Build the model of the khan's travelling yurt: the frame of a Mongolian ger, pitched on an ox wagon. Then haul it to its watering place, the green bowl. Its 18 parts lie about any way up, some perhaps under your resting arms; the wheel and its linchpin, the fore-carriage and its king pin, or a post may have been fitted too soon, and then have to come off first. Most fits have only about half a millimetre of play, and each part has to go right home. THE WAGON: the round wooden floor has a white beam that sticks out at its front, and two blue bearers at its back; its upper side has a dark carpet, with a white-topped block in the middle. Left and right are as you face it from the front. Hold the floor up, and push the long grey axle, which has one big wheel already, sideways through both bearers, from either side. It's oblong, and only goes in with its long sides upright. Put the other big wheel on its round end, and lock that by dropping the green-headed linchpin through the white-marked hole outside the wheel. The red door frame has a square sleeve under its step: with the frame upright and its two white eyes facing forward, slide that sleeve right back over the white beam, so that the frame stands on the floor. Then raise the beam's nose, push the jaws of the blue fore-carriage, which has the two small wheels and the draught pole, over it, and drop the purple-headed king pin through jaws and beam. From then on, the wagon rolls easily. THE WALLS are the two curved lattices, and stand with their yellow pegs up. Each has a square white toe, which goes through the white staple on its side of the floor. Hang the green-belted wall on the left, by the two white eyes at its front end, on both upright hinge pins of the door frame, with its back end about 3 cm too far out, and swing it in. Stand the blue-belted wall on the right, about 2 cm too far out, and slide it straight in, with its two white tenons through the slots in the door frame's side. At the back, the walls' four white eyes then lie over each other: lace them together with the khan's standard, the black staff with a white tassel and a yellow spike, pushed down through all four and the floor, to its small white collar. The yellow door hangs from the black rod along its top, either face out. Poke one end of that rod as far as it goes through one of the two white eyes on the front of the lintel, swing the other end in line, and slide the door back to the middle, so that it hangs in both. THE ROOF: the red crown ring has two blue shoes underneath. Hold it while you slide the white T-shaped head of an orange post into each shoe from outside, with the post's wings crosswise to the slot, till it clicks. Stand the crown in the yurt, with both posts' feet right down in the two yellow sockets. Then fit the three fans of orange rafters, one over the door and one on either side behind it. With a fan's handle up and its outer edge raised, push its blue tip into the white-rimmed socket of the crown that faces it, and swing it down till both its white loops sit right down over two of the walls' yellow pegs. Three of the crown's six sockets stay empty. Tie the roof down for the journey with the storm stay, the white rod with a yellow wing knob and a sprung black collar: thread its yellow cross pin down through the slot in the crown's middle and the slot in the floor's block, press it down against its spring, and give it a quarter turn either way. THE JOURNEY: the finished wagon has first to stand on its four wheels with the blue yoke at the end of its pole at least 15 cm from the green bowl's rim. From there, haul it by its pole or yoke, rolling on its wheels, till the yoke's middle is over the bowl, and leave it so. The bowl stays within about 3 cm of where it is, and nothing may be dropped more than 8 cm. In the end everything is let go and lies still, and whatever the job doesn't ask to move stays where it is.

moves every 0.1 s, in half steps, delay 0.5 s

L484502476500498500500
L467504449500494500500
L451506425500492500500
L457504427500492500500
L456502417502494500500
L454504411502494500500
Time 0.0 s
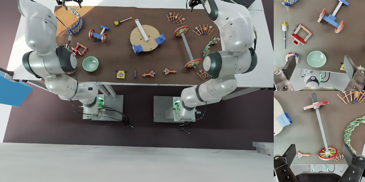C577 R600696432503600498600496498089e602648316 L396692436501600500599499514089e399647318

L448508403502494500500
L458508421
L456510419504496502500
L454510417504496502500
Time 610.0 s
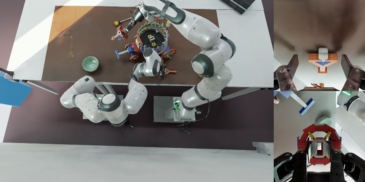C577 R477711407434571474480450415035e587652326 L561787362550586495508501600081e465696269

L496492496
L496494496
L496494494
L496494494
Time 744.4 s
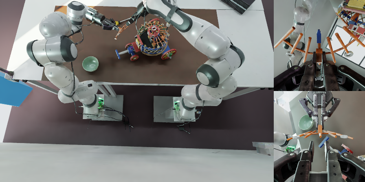C577 R483696411432574495537540584024e590648312 L467711412589511455537540584012e397652336

R496494502
R496496500
hold
hold
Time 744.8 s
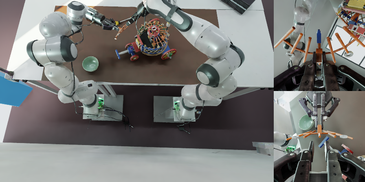C577 R483697411432573494537541584024e590648312 L467711412589511455537540584012e397652336

hold
hold
R528500505498506494500 L502500496506510498490
R558500511496514488500 L506498496512518496490
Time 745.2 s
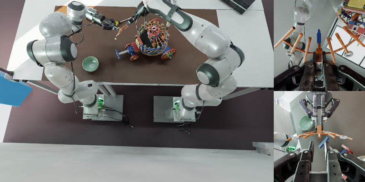C577 R483696412432573495537541584024e591648312 L468711412589511455537540584012e397652336

R588500516492522484500 L510496498518524492490
R584500514494522482500 L510494508516520492490
R596498510494524478500 L510494512516522490490
R602500506495526474500 L508496514518526490490
R614504506495530472500 L508496512520530490490
R598504504497526474500 L508496516516524490490
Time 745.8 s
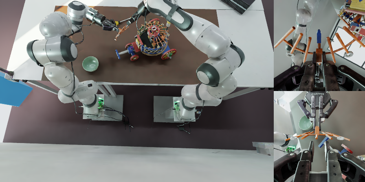C577 R486697413432574494539542582024e591648312 L468711410586513451541538583012e397653337

R602506504497528474500 L510494516516524490490
R608510502497530472500 L508496514518526490490
R618512504495532470500 L508496512520528490490
R602512500497528474500 L508496514516524490490
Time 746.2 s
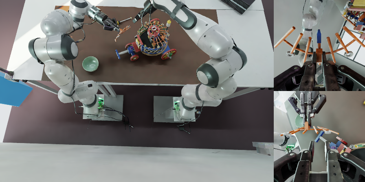C577 R499695417437578497549543576024e591647310 L470710409580515442552530580012e397655341

R604512500497528474500 L510496516516524490490
R608512500497530474500 L510498514518526490490
R620512502495532470500 L510498514520528488490
R600510498497528474500 L508496514516524490490
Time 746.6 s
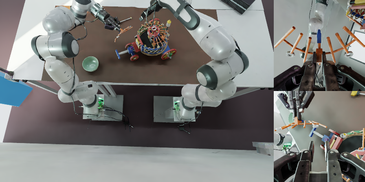C577 R510695419444583500560541569024e591647307 L471710409573518434562523575012e397657346

R602508498497528474500 L508496514516524490490
R606504498495530474500 L508498514518526490490
R618504500495532472500 L510498514520528488490
R600500500496526476500 L510498514516524490490
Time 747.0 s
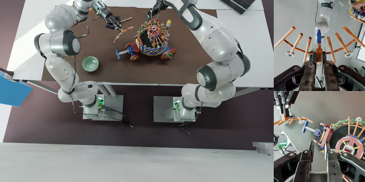C577 R522696421451587503569537562024e591647305 L473710409566521428570516569012e397660350

R600498500496528476500 L510498516516524490490
R604496502494530476500 L510500514516526488490
R614494502495532472500 L510500514518530488490
R596492500496526478500 L508500514516524490490
